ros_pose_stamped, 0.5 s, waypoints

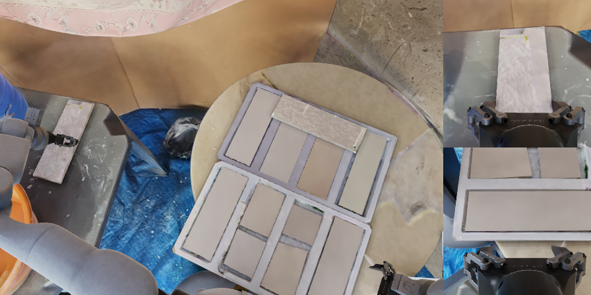R 272 -293 102, 1 34 -94, 100 -1 1, 102. L 319 798 18, 37 9 -92, 18 -98 -3, 97. Camera 73 68 1261, 33 15 -93, 42 -91 0
right_pose: {position: {x: 0.2719, y: -0.2928, z: 0.1018}, orientation: {x: -0.699, y: -0.694, z: -0.126, w: 0.120}}
right_gripper: {position: 0.1018}
left_pose: {position: {x: 0.3188, y: 0.7981, z: 0.0179}, orientation: {x: -0.977, y: -0.084, z: -0.193, w: 0.030}}
left_gripper: {position: 0.0970}

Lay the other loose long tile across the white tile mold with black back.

right_pose: {position: {x: 0.2722, y: -0.2930, z: 0.1015}, orientation: {x: -0.699, y: -0.694, z: -0.126, w: 0.120}}
left_pose: {position: {x: 0.3509, y: 0.6905, z: 0.1105}, orientation: {x: -0.962, y: 0.182, z: -0.200, w: -0.036}}
left_gripper: {position: 0.0821}
